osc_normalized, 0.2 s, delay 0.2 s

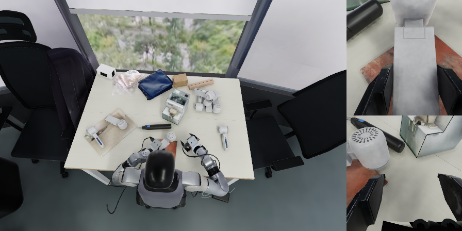R 282 -122 90, 74 55 -40, 64 -75 17, 66. L 234 26 49, 60 -54 -60, -66 -75 1, 44. Camera -177 -44 1176, 49 1 -87, 6 -100 2

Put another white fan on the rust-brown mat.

[0.004, -0.002, -0.001, 0.000, 0.000, 0.000, -0.66, 0.007, 0.003, 0.004, 0.004, -0.009, 0.005, 1.00]
